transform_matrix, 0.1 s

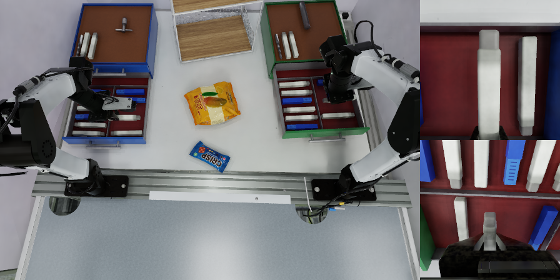R 294 -383 108, 6 -30 -95, 99 13 2, 15. L 234 362 71, 2 -31 -95, -100 -1 -2, 15. Camera -162 28 898, 35 1 -94, 1 -100 0
right matrix: -0.113 0.992 0.058 0.294 0.947 0.125 -0.297 -0.383 -0.302 0.021 -0.953 0.108; gripper: 0.015
left matrix: -0.001 -1.000 0.022 0.234 -0.952 -0.006 -0.307 0.362 0.307 -0.021 -0.951 0.071; gripper: 0.015

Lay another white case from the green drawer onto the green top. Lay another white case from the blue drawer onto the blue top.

right matrix: -0.308 0.945 0.111 0.304 0.900 0.328 -0.287 -0.376 -0.308 0.012 -0.951 0.163; gripper: 0.000
left matrix: 0.193 -0.979 0.067 0.249 -0.932 -0.204 -0.300 0.370 0.308 -0.004 -0.951 0.131; gripper: 0.000
